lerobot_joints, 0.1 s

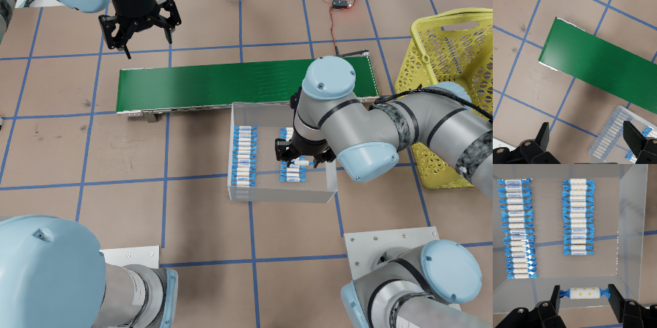R joints 111 -106 128 -111 -90 27, 265 -125 168, -3 1 -100, -10 -99 0, 61. L joints -96 -90 -89 -91 93 -32, 477 199 342, -1 5 -100, 43 -90 -5, 89. Camera -38 20 897, 39 -2 -92, -6 -100 -1
{"right_j1.pos": 110.7, "right_j2.pos": -106.5, "right_j3.pos": 128.3, "right_j4.pos": -110.5, "right_j5.pos": -90.0, "right_j6.pos": 26.8, "right_grip.pos": 69, "left_j1.pos": -96.0, "left_j2.pos": -89.8, "left_j3.pos": -88.7, "left_j4.pos": -91.2, "left_j5.pos": 93.0, "left_j6.pos": -32.0, "left_grip.pos": 100}

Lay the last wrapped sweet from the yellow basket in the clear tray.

{"right_j1.pos": 110.7, "right_j2.pos": -102.6, "right_j3.pos": 131.6, "right_j4.pos": -117.7, "right_j5.pos": -90.0, "right_j6.pos": 26.8, "right_grip.pos": 24, "left_j1.pos": -96.0, "left_j2.pos": -89.8, "left_j3.pos": -88.7, "left_j4.pos": -91.2, "left_j5.pos": 93.0, "left_j6.pos": -32.0, "left_grip.pos": 100}
